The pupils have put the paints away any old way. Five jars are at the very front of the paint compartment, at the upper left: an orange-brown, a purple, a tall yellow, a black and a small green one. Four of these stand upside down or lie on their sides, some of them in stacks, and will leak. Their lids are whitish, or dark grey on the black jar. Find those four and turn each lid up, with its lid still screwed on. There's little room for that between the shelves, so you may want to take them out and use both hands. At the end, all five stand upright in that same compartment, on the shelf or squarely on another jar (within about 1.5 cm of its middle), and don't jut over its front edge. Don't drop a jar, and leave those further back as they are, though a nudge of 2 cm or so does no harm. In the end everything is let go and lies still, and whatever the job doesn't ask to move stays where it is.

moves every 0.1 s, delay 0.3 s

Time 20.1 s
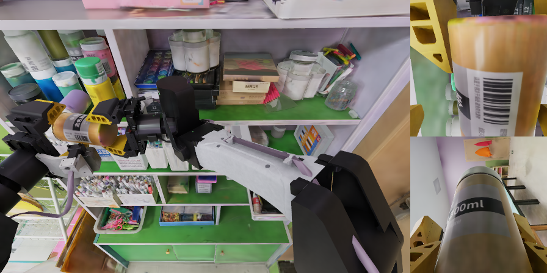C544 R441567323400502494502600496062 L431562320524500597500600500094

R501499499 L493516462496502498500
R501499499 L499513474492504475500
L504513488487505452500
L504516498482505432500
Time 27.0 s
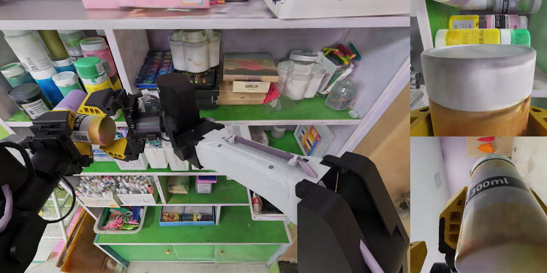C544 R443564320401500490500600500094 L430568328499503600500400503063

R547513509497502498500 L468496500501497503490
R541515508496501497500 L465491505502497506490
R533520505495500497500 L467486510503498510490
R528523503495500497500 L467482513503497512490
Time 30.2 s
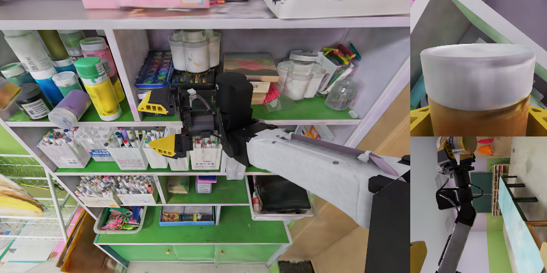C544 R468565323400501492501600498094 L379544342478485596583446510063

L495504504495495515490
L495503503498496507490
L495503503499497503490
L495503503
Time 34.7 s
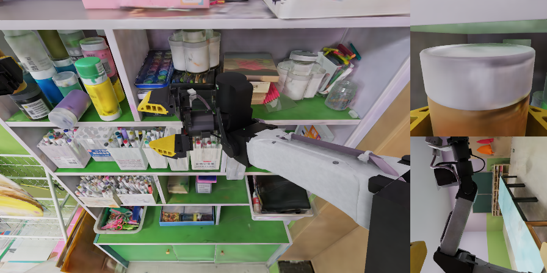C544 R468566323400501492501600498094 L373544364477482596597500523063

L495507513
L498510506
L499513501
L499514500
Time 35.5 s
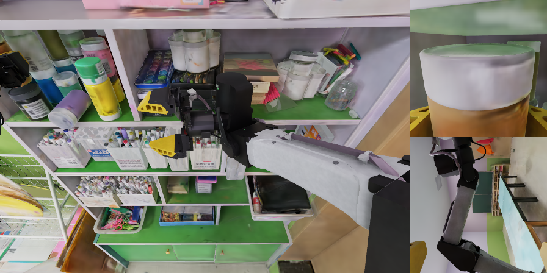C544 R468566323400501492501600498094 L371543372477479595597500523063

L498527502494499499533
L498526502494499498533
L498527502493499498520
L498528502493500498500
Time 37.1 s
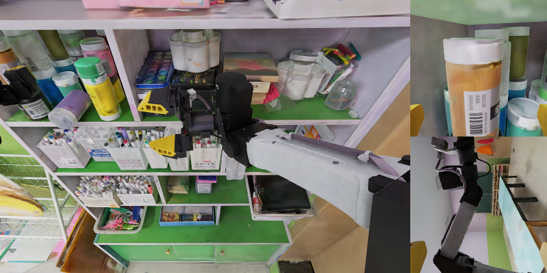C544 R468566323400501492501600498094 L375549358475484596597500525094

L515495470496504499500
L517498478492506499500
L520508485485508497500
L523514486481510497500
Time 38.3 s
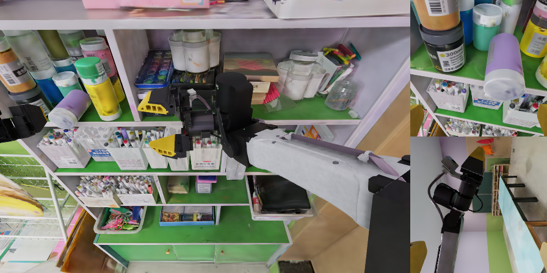C544 R468566323400501492501600498094 L392567336492541591599493512094

L506499512497505503500
L499500514499502502500
L497497514
L497494514
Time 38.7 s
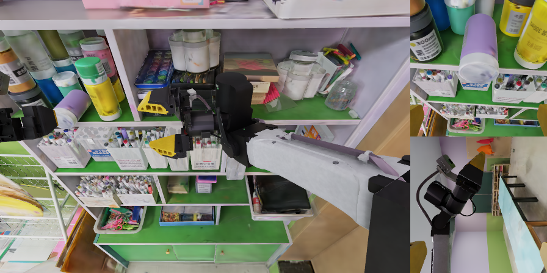C544 R468566323400501492501600498094 L401568336500552585600496502094

L497493514503500502500
L496492514503500501500
L496493513
L497492511
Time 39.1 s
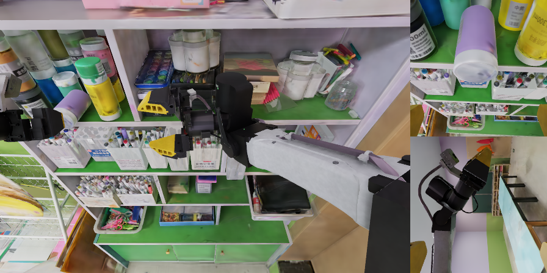C544 R468566323400501492501600498094 L401570338501554584600497501094

L497490509503500501500
L497488508504500501500
L497488507504500501500
L497489507503500500500
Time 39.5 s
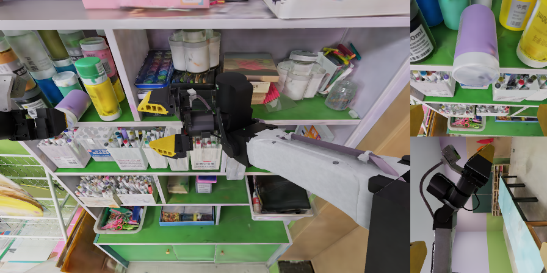C544 R468566323400501492501600498094 L401572340501554584600497501094

L497490506
L498491505
L499495503
L500498502
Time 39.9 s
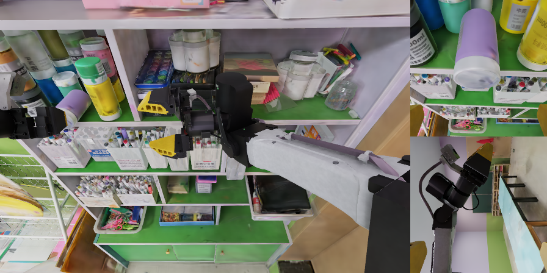C544 R468566323400501492501600498094 L400571341500553585600498501094

hold
hold
hold
hold
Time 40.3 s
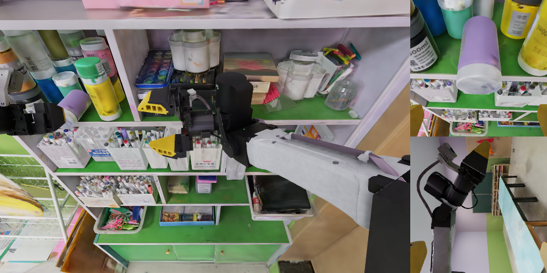C544 R468566323400501492501600498094 L400569342500552585600499501094

L500506512
L499514524
L499522533
L498527534
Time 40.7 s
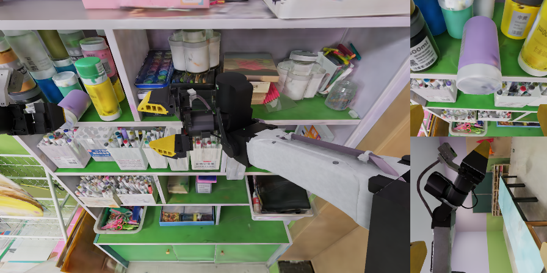C544 R468566323400501492501600498094 L400569342500552586600498501094

L497518522
L496514519499497501500
L496510520500497502500
L496513524500497502500
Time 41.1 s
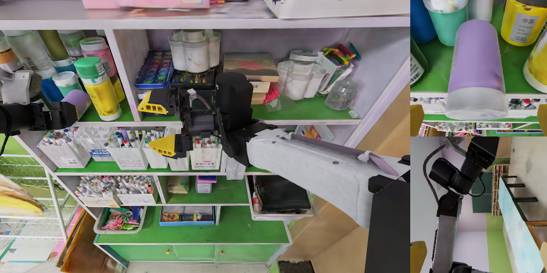C544 R468566323400501492501600498094 L400576353503552586600497498094

L496518524498497501500
L496514515498497501500
L496507507499497501500
L496500501
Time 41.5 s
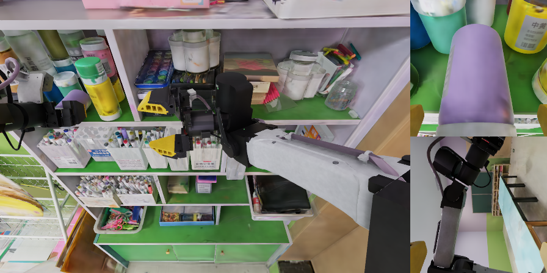C544 R468566323400501492501600498094 L400580360503551586600497498094

L496499500
L496499499
L497499499
L497500500499499501460
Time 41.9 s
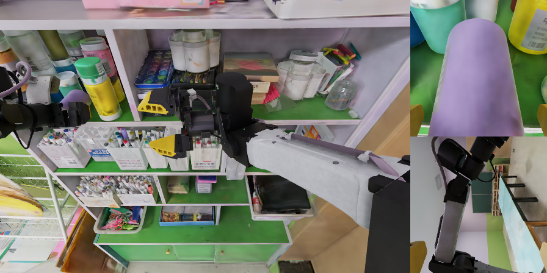C544 R468566323400501492501600498094 L400582363502552586600497499094

L498499500500499501460
L499500500500500500478
L500501499499500500488
L500501499499500500488
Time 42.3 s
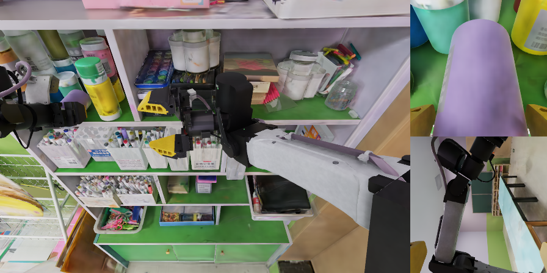C544 R468566323400501492501600498094 L399582363501552586600498501069

L500501500500500500488
L500495500
L500489499
L500483499
L499478499
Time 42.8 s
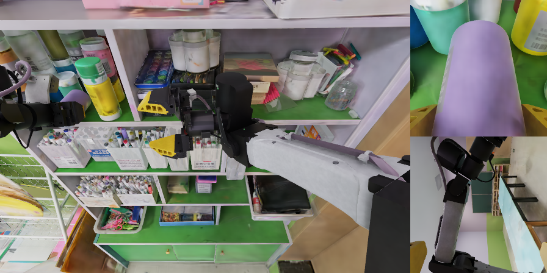C544 R468566323400501492501600498094 L399582363501552586600498501064

L500479486
L500480473504501502490
L502481460504501502490
L503481449504501502490
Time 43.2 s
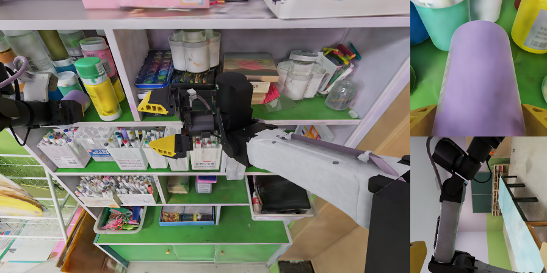C544 R468566323400501492501600498094 L399581362501555583600497501064

L502480459505502502490
L505480460506504502490
L508481458506505502490
L509481462506505502490
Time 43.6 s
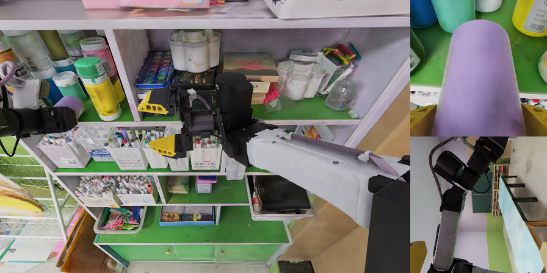C544 R468566323400501492501600498094 L398581351498557582600496505064

L516477465510510507490
L524476467513516511490
L531476470515520514490
L534474476517523516490
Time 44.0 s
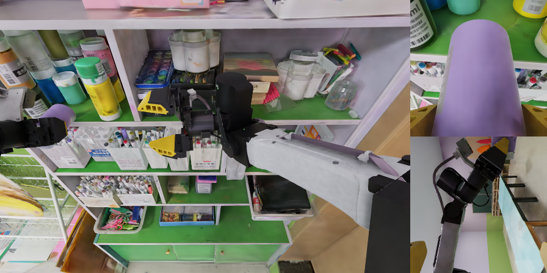C544 R468566323400501492501600498094 L398581341498556583600497505064

L536475480519524517490
L537479479518524517490
L538481478518523517490
L537481477519522517490
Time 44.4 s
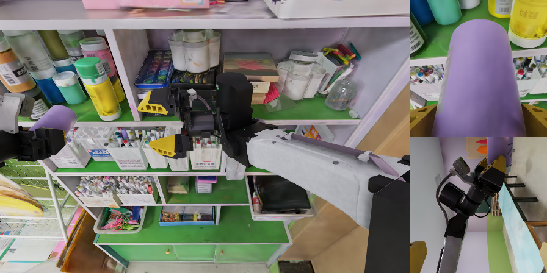C544 R468566323400501492501600498094 L404577334504547588599508491064

L538480477520522517490
L539481476519522517490
L539483476519521517490
L539484476520521517490
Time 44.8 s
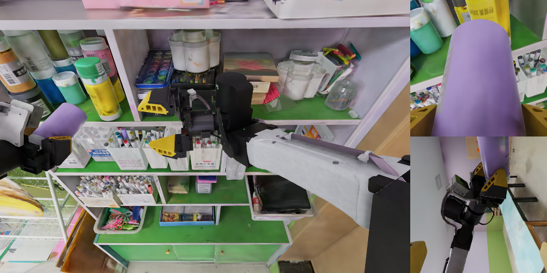C544 R468566323400501492501600498094 L413574330515533593593526476064

R492502502 L538486477519519515490
R486503503 L535489478517517513490
R483504506 L531491480514515510490
R483502506 L525494484510512508490
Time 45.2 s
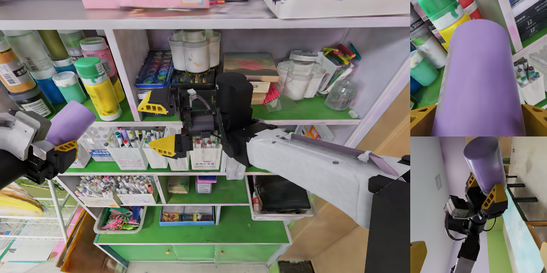C544 R468566323400501492501600498094 L421570325526518595583546468064

R485499507 L522495485508510506490
R487495507 L520495486508509506490
R486496507 L519494486508508506490
R486497506 L519494487508508506490
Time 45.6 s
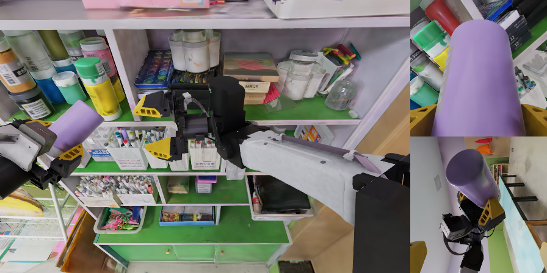C544 R464568324400502492502600496094 L427568321535509593575557466064

R486498506 L518495487508507506490
R486498506 L518496487507507505490
R488497506 L516497488506506505490
R491497505 L513497490514506525490
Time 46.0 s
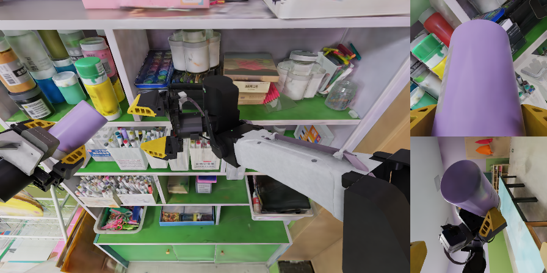C544 R462568325400501492502600497094 L429567320538505592572561467064

R494496505 L511498491523505546490
R495496505 L510498491530504563490
R495496504 L509500491533504571490
R495497504 L509499492526503554490
